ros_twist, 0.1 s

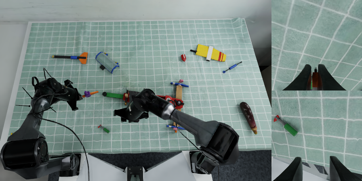R 173 37 134, -11 33 -94, -2 -94 -33, 28. L 291 265 95, 15 -25 -96, 94 34 6, 6. Camera 6 0 928, 36 -1 -93, -2 -100 0

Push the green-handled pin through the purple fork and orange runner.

right_twist: {linear: {x: -0.015, y: 0.060, z: -0.038}, angular: {x: 0.00, y: -0.22, z: 0.64}}
right_gripper: {position: 0.029}
left_twist: {linear: {x: 0.000, y: 0.000, z: 0.000}, angular: {x: 0.00, y: 0.00, z: 0.00}}
left_gripper: {position: 0.000}
